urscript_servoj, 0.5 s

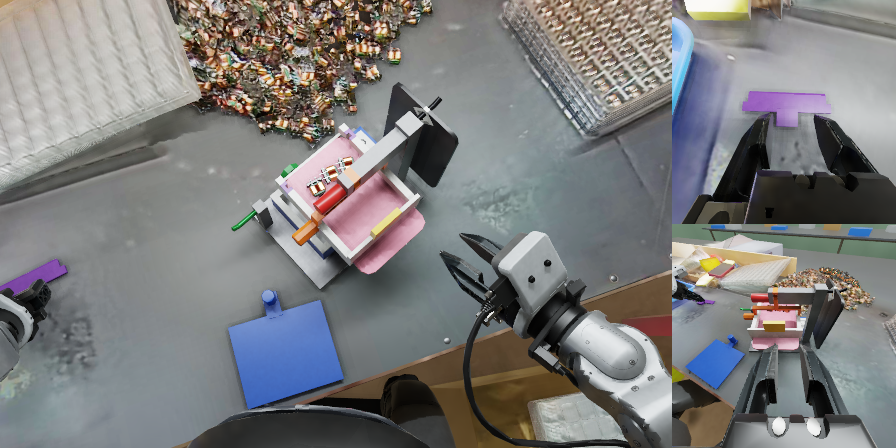R joints 12 -60 -15 -47 60 35 14, 241 -120 178, 66 63 -40, 69 -72 0, 22. L joints 12 57 29 1 -74 56 21, 211 400 27, 50 27 -82, 49 -87 1, 44. Camera 107 3 718, 28 0 -96, 2 -100 0
servoj([0.2089, -1.0393, -0.2624, -0.8288, 1.0532, 0.6023, 0.2464]) # right
rq_move(184) # right
servoj([0.2047, 1.0014, 0.5058, 0.0175, -1.2983, 0.9725, 0.3731]) # left
rq_move(115) # left

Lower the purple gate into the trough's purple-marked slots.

rq_move(185) # right
servoj([0.1816, 0.9925, 0.4426, 0.0815, -1.2324, 0.9275, 0.3251]) # left
rq_move(114) # left
